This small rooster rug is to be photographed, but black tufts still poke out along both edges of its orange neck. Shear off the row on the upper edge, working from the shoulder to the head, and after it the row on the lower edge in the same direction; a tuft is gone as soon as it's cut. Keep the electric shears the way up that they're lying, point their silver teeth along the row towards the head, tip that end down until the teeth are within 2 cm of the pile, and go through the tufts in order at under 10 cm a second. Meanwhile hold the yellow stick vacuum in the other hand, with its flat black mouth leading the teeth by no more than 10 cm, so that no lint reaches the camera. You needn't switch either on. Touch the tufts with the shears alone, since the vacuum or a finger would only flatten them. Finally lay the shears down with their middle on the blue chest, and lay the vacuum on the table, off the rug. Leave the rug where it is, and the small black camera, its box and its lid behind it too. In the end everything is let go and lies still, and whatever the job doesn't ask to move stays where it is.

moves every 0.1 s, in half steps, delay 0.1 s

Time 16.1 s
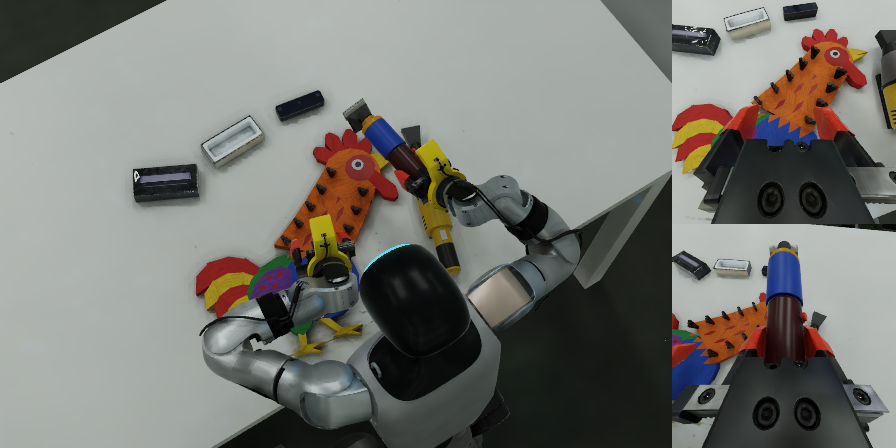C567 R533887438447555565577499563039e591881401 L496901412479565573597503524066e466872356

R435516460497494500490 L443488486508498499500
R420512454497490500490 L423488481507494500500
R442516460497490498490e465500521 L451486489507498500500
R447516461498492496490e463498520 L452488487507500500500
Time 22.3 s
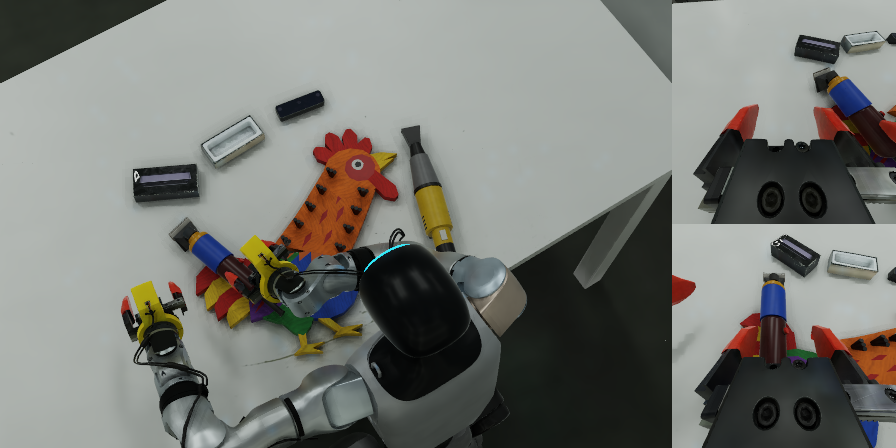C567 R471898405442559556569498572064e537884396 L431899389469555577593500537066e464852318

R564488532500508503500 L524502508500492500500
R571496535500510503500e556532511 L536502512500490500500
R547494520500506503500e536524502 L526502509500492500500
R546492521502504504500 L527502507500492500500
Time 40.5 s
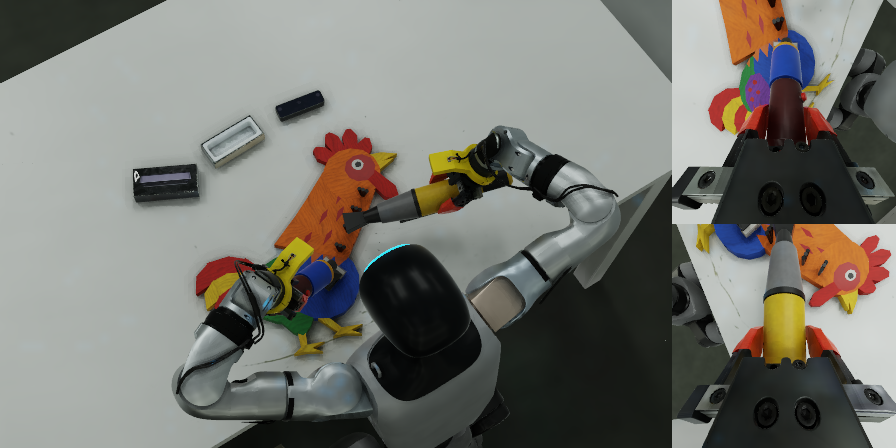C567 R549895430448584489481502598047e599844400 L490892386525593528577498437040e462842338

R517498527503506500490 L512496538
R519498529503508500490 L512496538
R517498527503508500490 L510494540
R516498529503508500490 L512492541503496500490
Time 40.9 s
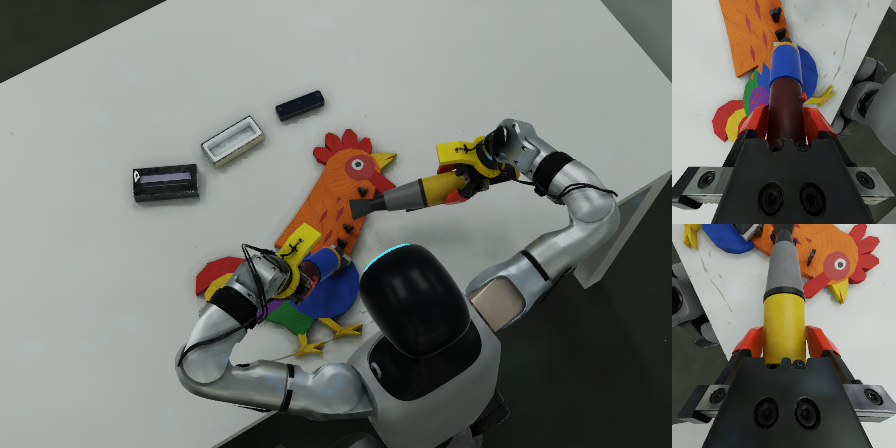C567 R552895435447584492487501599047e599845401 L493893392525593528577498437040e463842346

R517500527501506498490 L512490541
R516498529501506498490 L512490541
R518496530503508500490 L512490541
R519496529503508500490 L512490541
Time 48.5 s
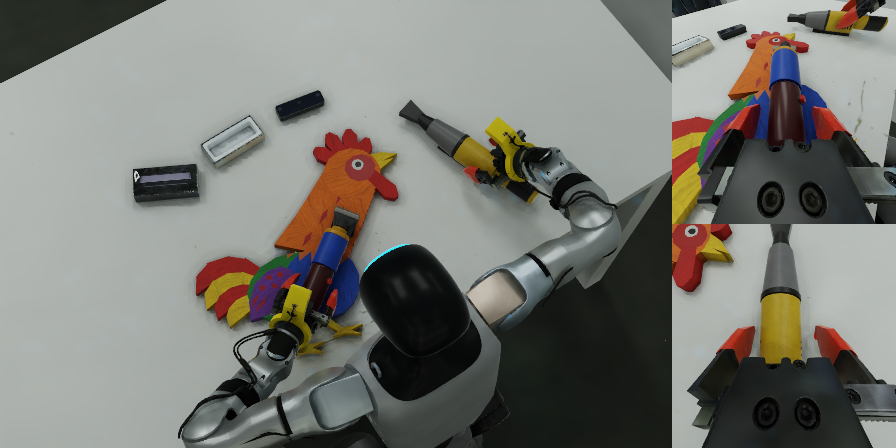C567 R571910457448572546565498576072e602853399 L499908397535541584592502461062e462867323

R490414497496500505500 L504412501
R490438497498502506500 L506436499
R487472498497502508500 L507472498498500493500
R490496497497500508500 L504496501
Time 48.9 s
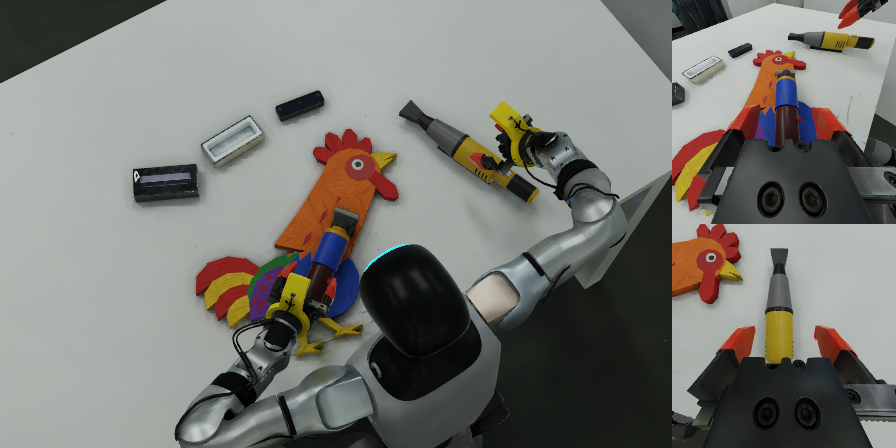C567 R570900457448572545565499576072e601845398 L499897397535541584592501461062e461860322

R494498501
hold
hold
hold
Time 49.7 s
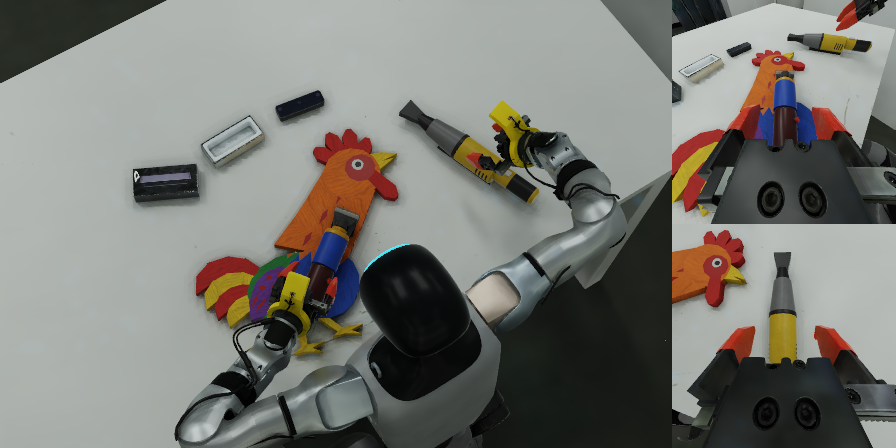C567 R570899457446571545565501576072e601845398 L499897397535541584592500461062e461860322

hold
hold
hold
hold
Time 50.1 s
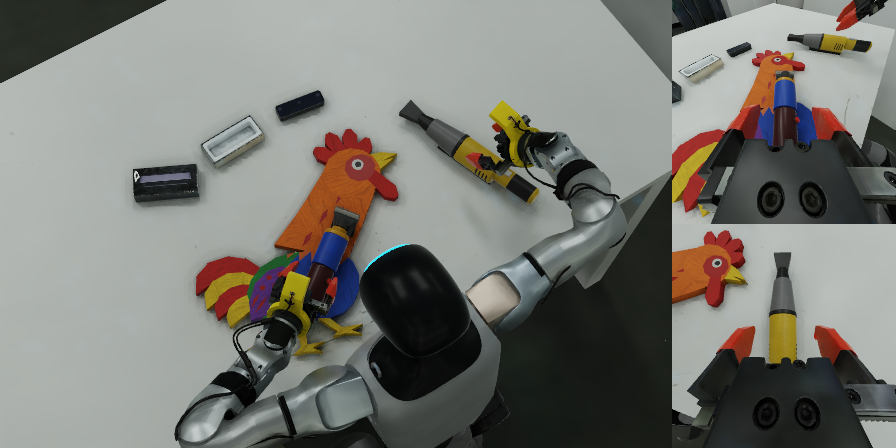C567 R570899457446571545565501576072e601845398 L499897397535541584592500461062e461860322

hold
hold
hold
hold
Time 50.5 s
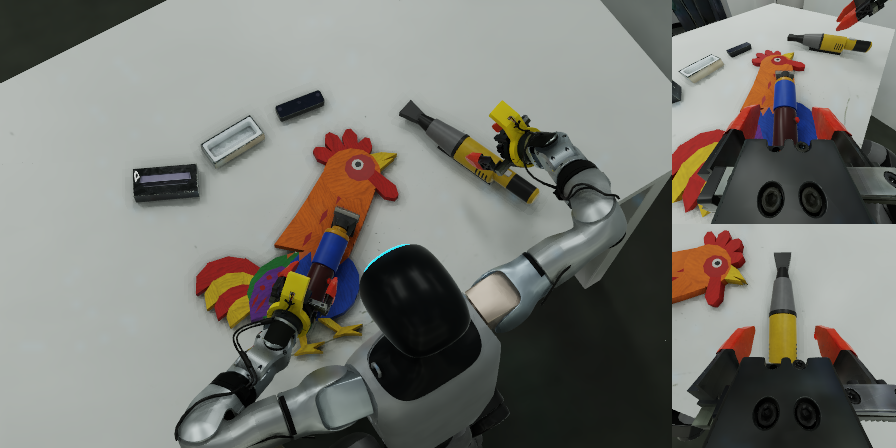C567 R570899457446571545565501576072e601845398 L499897397535541584592500461062e461860322

hold
hold
hold
hold
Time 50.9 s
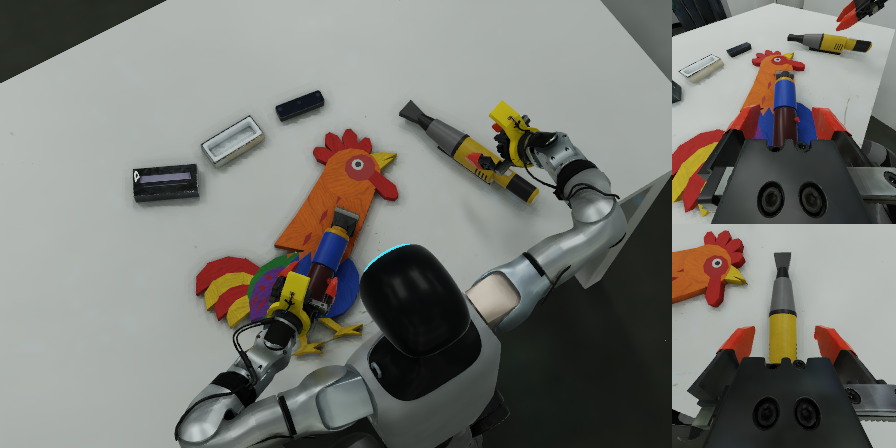C567 R570899457446571545565501576072e601845398 L499897397535541584592500461062e461860322

done
